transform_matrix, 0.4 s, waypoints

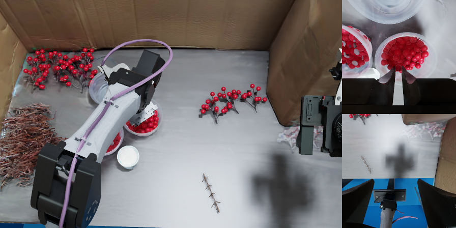R 271 -279 308, 48 -2 -88, -1 -100 2, 87. L 409 98 63, 26 19 -95, 62 -79 2, 12. Camera 62 16 883, 41 -1 -91, 2 -100 2
right matrix: 0.879 -0.006 0.476 0.271 0.004 -1.000 -0.021 -0.279 0.476 0.020 -0.879 0.308; gripper: 0.087
left matrix: 0.743 0.616 0.263 0.409 0.587 -0.788 0.187 0.098 0.323 0.016 -0.946 0.063; gripper: 0.012

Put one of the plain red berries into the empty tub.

right matrix: 0.879 -0.006 0.477 0.271 0.004 -1.000 -0.021 -0.279 0.477 0.020 -0.879 0.308
left matrix: 0.707 0.610 0.359 0.412 0.599 -0.786 0.154 0.098 0.376 0.106 -0.921 0.108; gripper: 0.000
